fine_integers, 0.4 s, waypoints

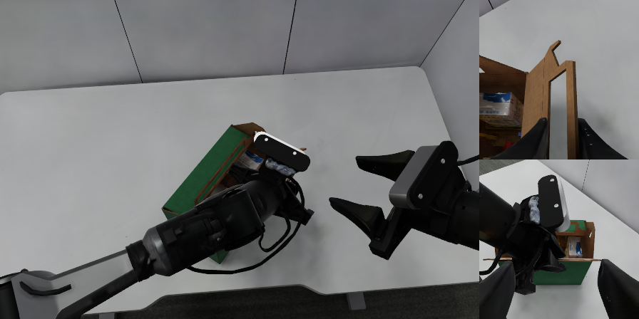R 191 -168 404, 57 65 -51, 78 -63 6, 60. L 261 -99 251, 50 -40 -77, -63 -78 -1, 19. Camera 12 -15 845, 45 -2 -89, -5 -100 0
19129,-16769,40412,-21825,-10907,-12930,6026,26117,-9930,25148,26001,-9256,9515,1915

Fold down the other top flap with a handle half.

19133,-16769,40411,-21844,-10904,-12934,6030,26266,-9476,25761,25991,-9037,9605,1788
